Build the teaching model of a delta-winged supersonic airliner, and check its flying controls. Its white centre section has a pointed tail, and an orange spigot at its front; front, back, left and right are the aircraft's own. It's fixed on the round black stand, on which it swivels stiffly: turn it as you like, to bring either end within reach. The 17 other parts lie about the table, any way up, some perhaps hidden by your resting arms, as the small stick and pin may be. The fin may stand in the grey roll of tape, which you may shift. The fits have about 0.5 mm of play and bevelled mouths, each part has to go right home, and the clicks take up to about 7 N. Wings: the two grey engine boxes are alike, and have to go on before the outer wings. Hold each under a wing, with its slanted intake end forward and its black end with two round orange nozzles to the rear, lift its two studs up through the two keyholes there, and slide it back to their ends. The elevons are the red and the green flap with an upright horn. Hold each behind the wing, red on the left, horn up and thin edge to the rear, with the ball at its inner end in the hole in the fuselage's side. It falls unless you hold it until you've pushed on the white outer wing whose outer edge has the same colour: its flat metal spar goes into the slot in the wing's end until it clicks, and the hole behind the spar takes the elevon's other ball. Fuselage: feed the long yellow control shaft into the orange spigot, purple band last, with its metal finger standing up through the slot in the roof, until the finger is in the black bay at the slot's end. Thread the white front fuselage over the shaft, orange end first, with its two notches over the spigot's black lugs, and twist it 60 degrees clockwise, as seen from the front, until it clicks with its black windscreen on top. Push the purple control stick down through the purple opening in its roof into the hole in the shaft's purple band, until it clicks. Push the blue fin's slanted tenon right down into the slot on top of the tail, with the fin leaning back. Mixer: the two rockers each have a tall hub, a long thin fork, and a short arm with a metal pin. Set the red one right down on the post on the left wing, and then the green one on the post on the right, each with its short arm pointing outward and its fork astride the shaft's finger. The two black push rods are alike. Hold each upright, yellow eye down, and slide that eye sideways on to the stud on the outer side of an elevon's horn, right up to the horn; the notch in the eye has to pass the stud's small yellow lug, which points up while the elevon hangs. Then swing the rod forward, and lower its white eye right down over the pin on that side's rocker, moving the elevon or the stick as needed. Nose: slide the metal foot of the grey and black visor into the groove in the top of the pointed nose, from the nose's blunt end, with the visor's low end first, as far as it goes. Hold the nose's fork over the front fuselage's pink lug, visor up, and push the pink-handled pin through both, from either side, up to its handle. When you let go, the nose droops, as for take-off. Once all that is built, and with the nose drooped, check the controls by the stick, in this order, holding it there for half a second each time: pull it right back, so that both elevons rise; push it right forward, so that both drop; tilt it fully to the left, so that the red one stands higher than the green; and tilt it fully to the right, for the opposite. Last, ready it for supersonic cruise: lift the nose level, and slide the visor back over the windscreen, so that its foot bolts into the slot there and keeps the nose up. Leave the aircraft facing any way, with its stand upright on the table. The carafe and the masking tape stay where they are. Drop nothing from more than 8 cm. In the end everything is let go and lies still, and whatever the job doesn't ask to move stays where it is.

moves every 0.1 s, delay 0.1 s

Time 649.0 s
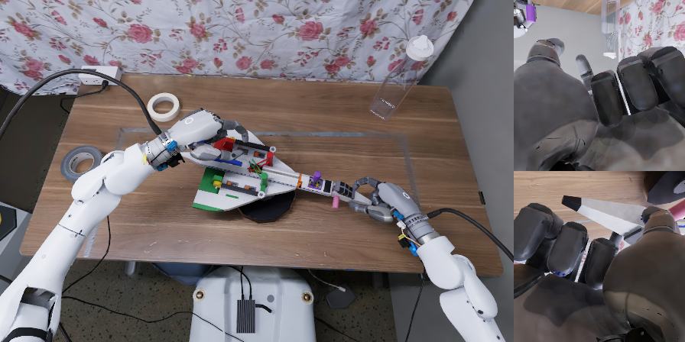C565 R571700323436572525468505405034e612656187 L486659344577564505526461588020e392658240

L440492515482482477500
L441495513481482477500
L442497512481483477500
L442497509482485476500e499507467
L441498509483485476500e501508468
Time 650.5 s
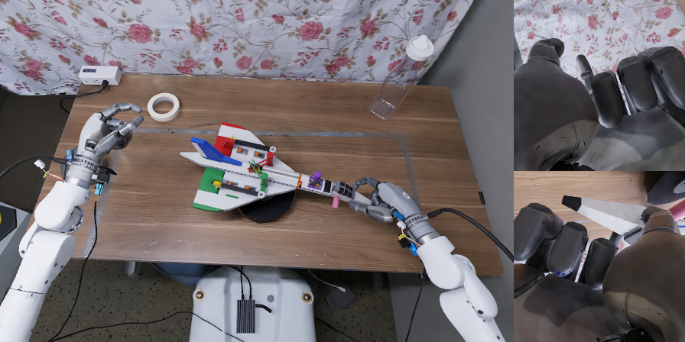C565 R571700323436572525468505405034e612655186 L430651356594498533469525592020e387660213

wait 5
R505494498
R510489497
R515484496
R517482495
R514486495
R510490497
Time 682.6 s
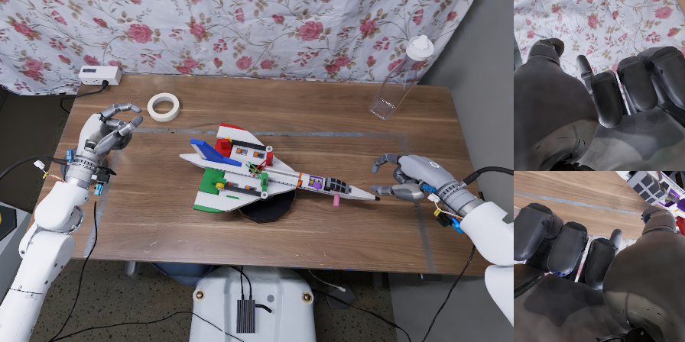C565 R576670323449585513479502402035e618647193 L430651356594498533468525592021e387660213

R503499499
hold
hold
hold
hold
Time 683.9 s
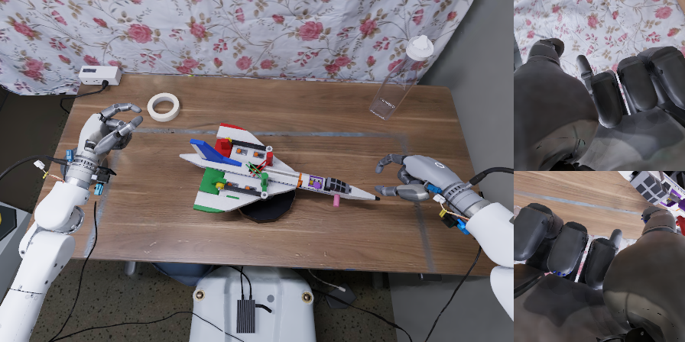C565 R577670323449585513478502402035e618647192 L430651356594498533468525592021e387660213

done
